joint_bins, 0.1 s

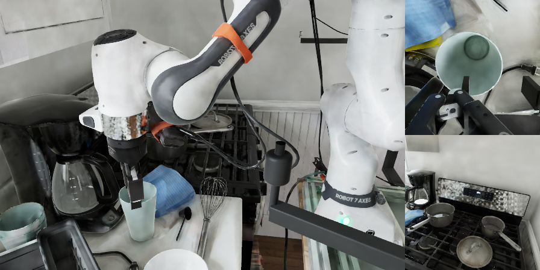R joints 28 6 0 -126 -10 131 0, 493 235 150, 7 -10 -99, -57 81 -12, 66. Camera 215 723 543, 22 -88 -42, -97 -24 0

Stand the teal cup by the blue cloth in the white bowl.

128 131 128 126 128 132 128 107
